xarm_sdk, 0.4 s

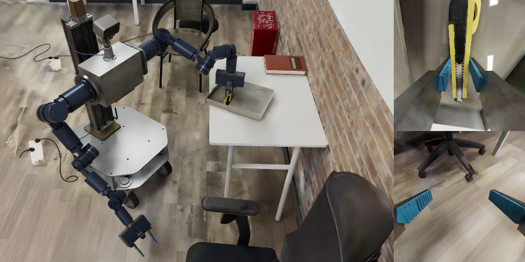R 636 -427 -452, 73 -2 -69, -4 -100 -1, 91. L 572 403 19, 0 0 -100, -91 -41 0, 27. Base. Camera 1402 -1032 1351, -42 57 -70, 80 59 0
right.set_servo_cartesian([636.0, -427.4, -452.2, -179.6, -46.6, -2.6])
right.set_gripper_position(844)
left.set_servo_cartesian([572.4, 402.7, 18.8, 180.0, 0.3, -66.1])
left.set_gripper_position(248)
base.move(0.0, 0.0, 0.0)

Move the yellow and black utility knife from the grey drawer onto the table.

right.set_servo_cartesian([636.0, -427.4, -452.2, -179.7, -46.6, -2.5])
left.set_servo_cartesian([571.5, 401.5, 38.1, 179.7, 0.4, -66.3])
left.set_gripper_position(0)
base.move(-0.1, 0.1, 0.0)
